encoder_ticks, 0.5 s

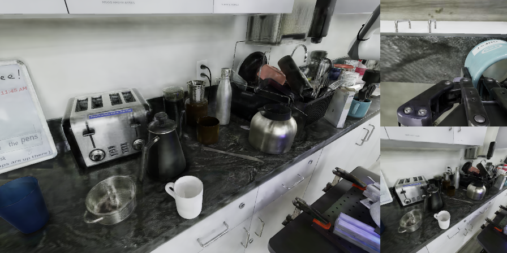R joints -26 29 -35 -110 22 135 -74, 332 -542 57, 0 -5 -100, 0 100 -5, 10. Camera 45 633 434, 75 -44 -49, -52 -85 -3
1751,2379,1652,798,2299,3586,1206,10

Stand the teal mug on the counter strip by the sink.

1751,2379,1652,798,2294,3585,1212,32
